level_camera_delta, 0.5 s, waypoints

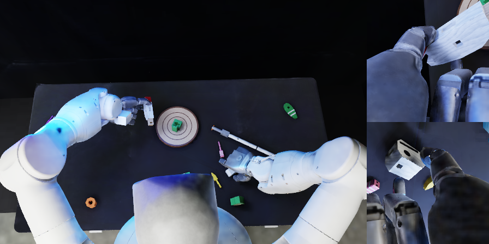R 171 1199 269, 0 100 0, 53 0 -85, 39, tips -49 -70 202, -48 -120 202, -26 -75 100, -5 -78 94, 13 -85 83. L -141 1083 481, 90 41 16, -41 91 -3, 35, tips -44 75 197, -45 119 198, -25 77 99, -4 79 94, 15 84 84. Camera 1231, -1 93 36, 100 1 0

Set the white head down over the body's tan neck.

R500514500500500500499 L500500500500500500465t500500500
